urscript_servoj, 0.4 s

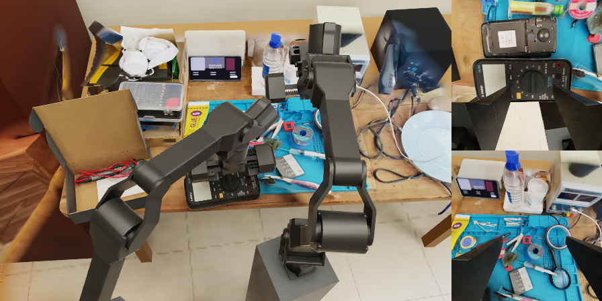R joints -24 72 67 -46 -2 -7, 311 -365 206, 59 -23 -77, -30 -95 5, 86. L joints -63 124 110 -71 -8 -51, 221 -151 87, 16 -2 -99, -20 -98 -1, 55. Camera -179 10 859, 51 -19 -84, -36 -93 0
servoj([-0.4223, 1.2564, 1.1670, -0.7971, -0.0273, -0.1234]) # right
rq_move(0) # right
servoj([-1.0996, 2.1614, 1.9222, -1.2406, -0.1411, -0.8931]) # left
rq_move(93) # left

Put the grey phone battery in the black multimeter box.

servoj([-0.9397, 1.9824, 1.8441, -1.2515, -0.1315, -0.7652]) # left
rq_move(90) # left
